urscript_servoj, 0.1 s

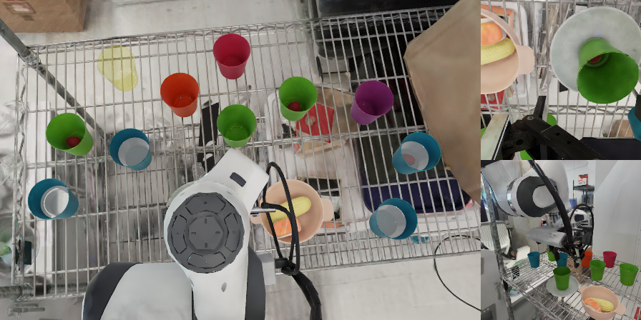R joints 7 31 -3 -118 7 163 -6, 646 34 129, 22 3 -97, -6 100 1, 89. Camera 531 -2 855, 25 -2 -97, -8 -100 0
servoj([0.1180, 0.5491, -0.0600, -2.0645, 0.1293, 2.8429, -0.1128])
rq_move(0)

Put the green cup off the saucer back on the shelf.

servoj([0.1591, 0.5404, -0.0857, -2.0532, 0.1054, 2.7885, -0.0709])
rq_move(1)
